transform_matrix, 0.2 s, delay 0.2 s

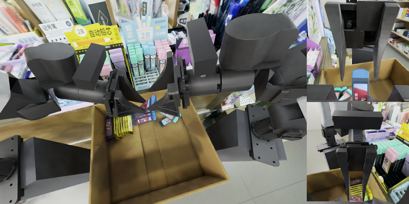R 105 -47 264, 17 94 -29, 98 -18 -1, 55. L 108 -16 225, -17 -96 -22, -99 17 3, 27. Camera -42 -28 519, 48 -7 -88, -14 -99 0
right matrix: 0.059 0.983 0.173 0.105 0.285 -0.183 0.941 -0.047 0.957 -0.006 -0.291 0.264; gripper: 0.055
left matrix: -0.005 -0.985 -0.172 0.108 -0.227 0.169 -0.959 -0.016 0.974 0.034 -0.224 0.225; gripper: 0.027

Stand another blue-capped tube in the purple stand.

right matrix: 0.075 0.983 0.166 0.103 0.312 -0.181 0.933 -0.051 0.947 -0.018 -0.320 0.255; gripper: 0.054
left matrix: -0.013 -0.985 -0.170 0.109 -0.216 0.169 -0.962 -0.015 0.976 0.024 -0.215 0.230; gripper: 0.017
